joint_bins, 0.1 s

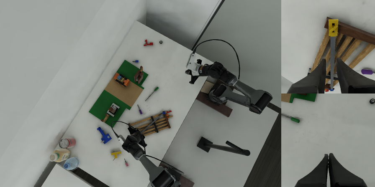R joints -10 56 -38 13 51 -26, 224 -300 160, 46 6 -88, 14 -99 1, 0. L joints -16 103 -63 -24 57 -73, 283 142 52, -11 -30 -95, 94 -33 -1, 16. Camera 291 131 1440, 8 -14 -99, -86 -50 0

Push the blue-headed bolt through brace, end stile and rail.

127 136 123 134 127 118 110 130 126 129 120 131 133 167
